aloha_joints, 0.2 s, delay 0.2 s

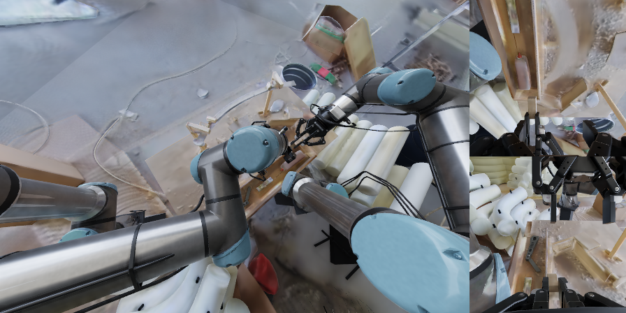R joints 61 -111 117 -51 -65 23, 235 -324 292, -36 68 -64, 88 47 0, 15. L joints 2 -76 92 -145 -73 -20, 235 -239 344, 31 -59 -74, 88 47 0, 75. Camera 74 -3 765, 29 -13 -95, -17 -98 9
[0.030, -1.318, 1.598, -2.534, -1.271, -0.348, 0.86, 1.065, -1.945, 2.047, -0.883, -1.135, 0.396, 0.18]

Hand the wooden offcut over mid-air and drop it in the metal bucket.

[0.070, -1.400, 1.622, -2.485, -1.297, -0.316, 1.00, 1.065, -1.945, 2.047, -0.883, -1.135, 0.396, 0.00]
